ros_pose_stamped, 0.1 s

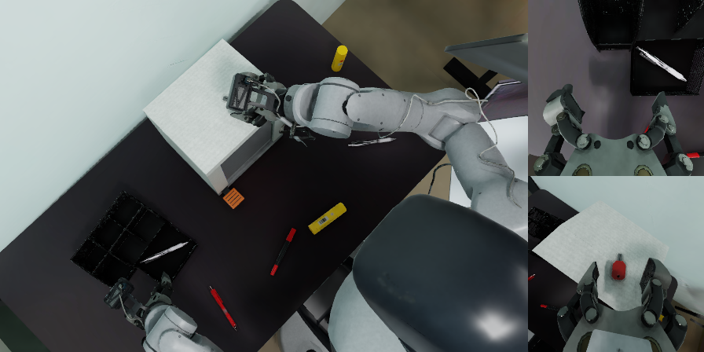R 552 -90 363, 76 35 -55, 52 -84 17, 77. L 414 389 74, 49 9 -87, 18 -98 0, 121. Camera 253 126 1334, 14 -13 -98, -70 -71 0
right_pose: {position: {x: 0.5523, y: -0.0898, z: 0.3628}, orientation: {x: -0.834, y: -0.278, z: -0.474, w: 0.054}}
right_gripper: {position: 0.0768}
left_pose: {position: {x: 0.4135, y: 0.3891, z: 0.0738}, orientation: {x: -0.963, y: -0.087, z: -0.256, w: 0.025}}
left_gripper: {position: 0.1206}

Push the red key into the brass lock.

right_pose: {position: {x: 0.5524, y: -0.0900, z: 0.3629}, orientation: {x: -0.834, y: -0.278, z: -0.474, w: 0.054}}
right_gripper: {position: 0.0721}
